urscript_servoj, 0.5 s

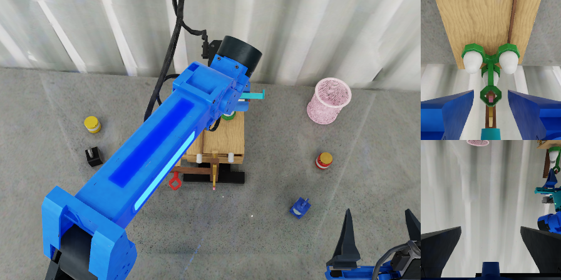R joints 1 13 11 -2 -1 -1, 253 -243 311, 100 -1 -9, 0 100 -4, 84. L joints -30 138 127 -48 -17 -24, 531 -13 202, 56 -1 -83, 3 100 0, 43. Camera 145 4 802, 42 0 -91, 1 -100 1
servoj([0.0115, 0.2305, 0.1936, -0.0407, -0.0126, -0.0182]) # right
rq_move(0) # right
servoj([-0.5285, 2.4104, 2.2126, -0.8348, -0.2893, -0.4228]) # left
rq_move(123) # left

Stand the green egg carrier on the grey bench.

servoj([-0.5210, 2.4300, 2.2244, -0.8178, -0.2812, -0.4233]) # left
rq_move(255) # left
